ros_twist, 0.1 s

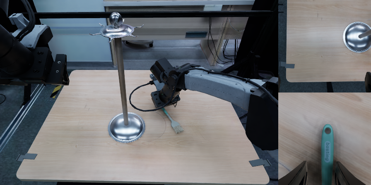R 480 55 19, 38 19 -90, 43 -90 0, 34. L 274 356 309, 48 0 -88, 0 -100 0, 98. Camera -41 118 557, 74 4 -67, 3 -100 -2

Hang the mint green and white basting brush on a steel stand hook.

right_twist: {linear: {x: 0.000, y: 0.000, z: 0.000}, angular: {x: 0.00, y: 0.00, z: 0.00}}
right_gripper: {position: 0.034}
left_twist: {linear: {x: 0.000, y: 0.000, z: 0.000}, angular: {x: 0.00, y: 0.00, z: 0.00}}
left_gripper: {position: 0.098}
